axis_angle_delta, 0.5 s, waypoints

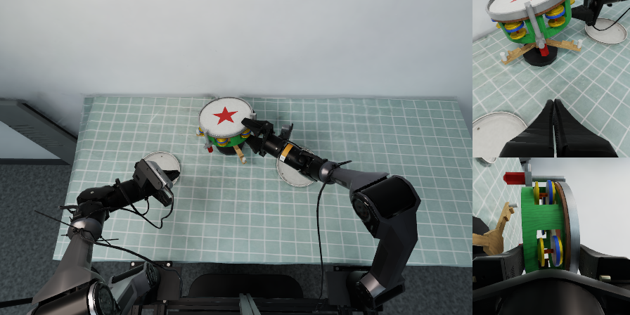R 424 28 152, 55 83 -6, 15 -3 99, 62. L 274 229 153, 54 -60 -59, -74 -67 1, 0. Camera 36 50 851, 39 1 -92, 2 -100 0

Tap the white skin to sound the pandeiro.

right position: 0.1 0.0 -0.9; rotation: -0.95 -0.31 0.02 0.8; gripper: 2.1
left position: 0.0 0.0 0.0; rotation: 0.92 -0.24 -0.31 0.1
